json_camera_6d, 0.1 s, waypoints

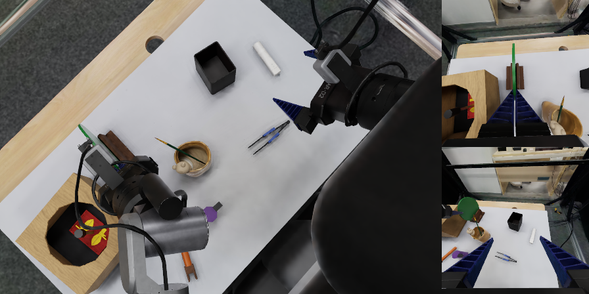R 129 -126 792, -70 -35 63, 55 -82 15, 103. L -204 41 880, -44 -33 83, 72 -68 12, 5. Camera 995, 0 -16 -99
{"right": {"position": [0.129, -0.126, 0.792], "rotation": [-0.464, -0.445, -0.766, 0.549, -0.823, 0.145], "gripper": 0.103}, "left": {"position": [-0.204, 0.041, 0.880], "rotation": [-0.528, -0.654, -0.542, 0.724, -0.680, 0.115], "gripper": 0.005}}

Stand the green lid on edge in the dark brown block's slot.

{"right": {"position": [0.124, -0.127, 0.805], "rotation": [-0.546, -0.398, -0.737, 0.500, -0.861, 0.095], "gripper": 0.063}, "left": {"position": [-0.204, 0.041, 0.880], "rotation": [-0.524, -0.658, -0.541, 0.729, -0.674, 0.115], "gripper": 0.030}}
